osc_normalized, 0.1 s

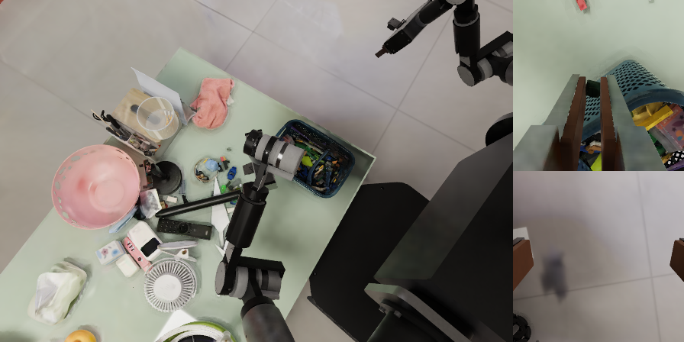R 407 -479 158, 28 1 -96, -2 -100 -2, 74. L 429 83 144, -5 -13 -99, 82 -58 3, 7. Camera 268 311 1146, 18 -20 -96, -76 -66 0

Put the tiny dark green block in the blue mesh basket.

[0.000, 0.000, 0.000, 0.000, 0.000, 0.000, -1.00, -0.012, -0.101, 0.041, -0.006, -0.023, -0.187, 0.95]
